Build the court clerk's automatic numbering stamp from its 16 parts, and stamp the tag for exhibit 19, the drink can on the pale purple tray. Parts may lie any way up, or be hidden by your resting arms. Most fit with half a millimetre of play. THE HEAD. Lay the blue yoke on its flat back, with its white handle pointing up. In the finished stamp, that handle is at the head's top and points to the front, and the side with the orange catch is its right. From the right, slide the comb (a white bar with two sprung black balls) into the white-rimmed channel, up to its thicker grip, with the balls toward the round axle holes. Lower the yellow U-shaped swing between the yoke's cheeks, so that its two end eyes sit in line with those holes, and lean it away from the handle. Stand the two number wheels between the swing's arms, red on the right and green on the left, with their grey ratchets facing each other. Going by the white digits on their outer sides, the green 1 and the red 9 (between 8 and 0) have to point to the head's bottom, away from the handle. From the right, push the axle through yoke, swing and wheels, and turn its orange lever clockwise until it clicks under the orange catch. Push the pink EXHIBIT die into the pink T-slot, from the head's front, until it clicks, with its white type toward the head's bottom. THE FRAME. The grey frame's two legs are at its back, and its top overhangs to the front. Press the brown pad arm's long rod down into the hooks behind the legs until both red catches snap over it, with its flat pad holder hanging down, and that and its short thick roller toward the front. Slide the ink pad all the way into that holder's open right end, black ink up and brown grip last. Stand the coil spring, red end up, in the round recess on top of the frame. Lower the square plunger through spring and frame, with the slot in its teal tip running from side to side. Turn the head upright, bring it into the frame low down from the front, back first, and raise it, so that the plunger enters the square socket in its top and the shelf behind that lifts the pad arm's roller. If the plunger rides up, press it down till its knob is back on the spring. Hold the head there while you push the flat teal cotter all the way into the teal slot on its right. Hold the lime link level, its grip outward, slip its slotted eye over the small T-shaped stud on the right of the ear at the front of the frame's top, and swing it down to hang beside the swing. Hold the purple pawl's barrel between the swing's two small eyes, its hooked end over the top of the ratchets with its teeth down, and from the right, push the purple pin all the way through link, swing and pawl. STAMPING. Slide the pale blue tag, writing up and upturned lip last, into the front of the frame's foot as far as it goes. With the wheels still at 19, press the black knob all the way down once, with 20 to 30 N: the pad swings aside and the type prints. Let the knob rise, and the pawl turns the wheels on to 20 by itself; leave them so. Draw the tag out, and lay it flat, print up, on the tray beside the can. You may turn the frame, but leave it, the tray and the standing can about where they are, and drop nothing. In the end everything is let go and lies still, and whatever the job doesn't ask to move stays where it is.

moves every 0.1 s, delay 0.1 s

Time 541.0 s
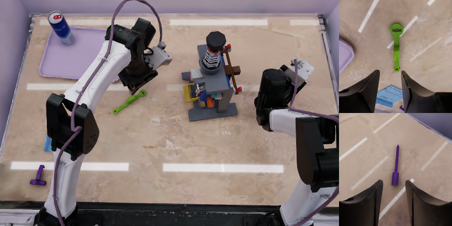C568 R597715365568531566569501428036 L466711357500600509560507420033

L497528485490498502500
L497524486491498502500
L497523487491498502500
L497523486491498502500
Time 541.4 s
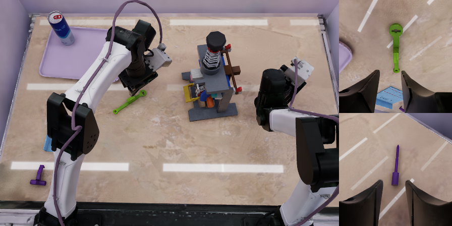C568 R597715365568531566569501428036 L466712356500600508560507420033

L497523486491498502500
L497523486491498502500
L497521487492498501500
L499515491494499501500
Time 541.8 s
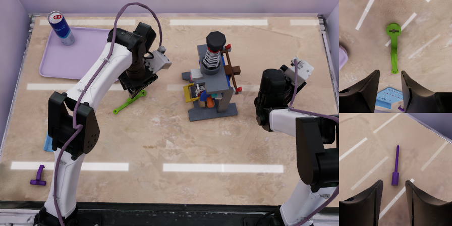C568 R597715365568531566569501428036 L466716354498600503560504420033

L500506495497499500500
hold
L500496501
L500496502
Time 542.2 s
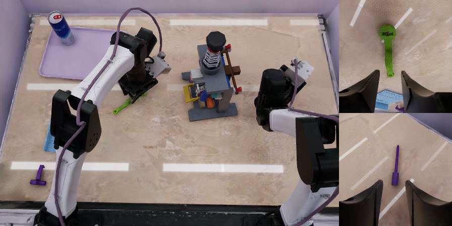C568 R597715365568531566569501428036 L466719353498600500561501421033

L500496502
L500496502
L500496502
L500496502
L500496502
L500496502
L500496502
L501502504502501499500
L502507506
L502512505
L501515503
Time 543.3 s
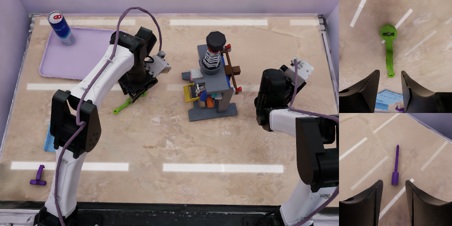C568 R597715365568532566569501428036 L466719354499600502561502421033

L500515501
L499518498499502500500
L498519497
L498520496
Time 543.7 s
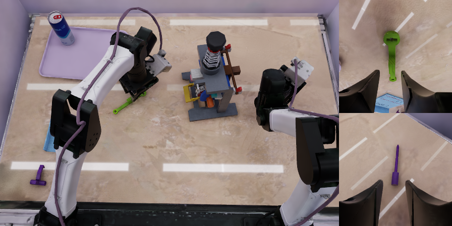C568 R597715365568532566569501428036 L466721355500600503561503421033

L498518496498501500500
L498517494497501501500
L497516493497500501500
L497514494497501501500
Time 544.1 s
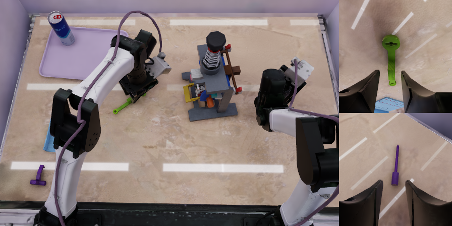C568 R597715365568532566569501428036 L466723355500600503562503421033

L497514494497501501500
L498512495497501501500
L498511494497501501500
L498511494497501501500
L498511494497501501500
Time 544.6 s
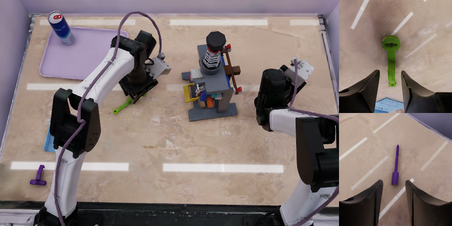C568 R597715365568532566569501428036 L466723354500600503562502421033

L498510495
L499508496
L500506498
L500505499
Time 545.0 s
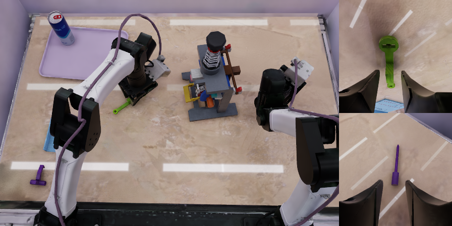C568 R597715365568532566570501428036 L465725353499600501562501421033

L500503500
hold
hold
L500499500500500500467
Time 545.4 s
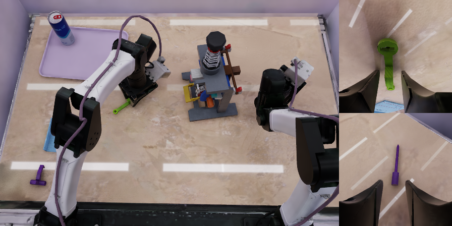C568 R597715365568532566570501428036 L465726353499600500561501421033

L500499500500500500467
L500499500500500500479
L500498500500500500491
L500499500500500500491
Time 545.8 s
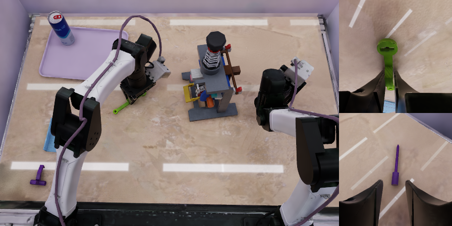C568 R597715365568532566570501428036 L465726353499600500561501421011

L500499500500500500491
L501492502501500499490
L502486503502500499490
L501481501
L500476499501500500490
L500470500
L501464501
L501467503
